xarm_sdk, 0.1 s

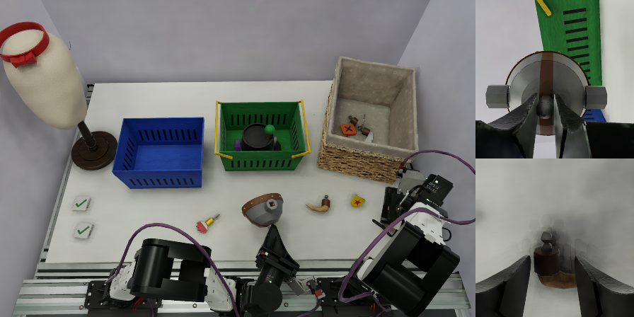R 202 -450 29, 50 -12 -86, -20 -98 2, 43. L 128 -93 116, 88 -46 -6, 2 16 -99, 15. Camera -162 3 941, 53 0 -85, -1 -100 0
right.set_servo_cartesian([201.8, -450.2, 28.8, 178.5, -31.1, -11.0])
right.set_gripper_position(382)
left.set_servo_cartesian([128.3, -92.6, 115.9, -93.2, 8.4, -118.1])
left.set_gripper_position(133)

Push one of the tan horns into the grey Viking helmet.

right.set_servo_cartesian([203.1, -446.5, 21.3, 179.3, -30.6, -11.3])
right.set_gripper_position(377)
left.set_servo_cartesian([127.4, -95.1, 116.7, -93.3, 8.3, -119.0])
left.set_gripper_position(0)
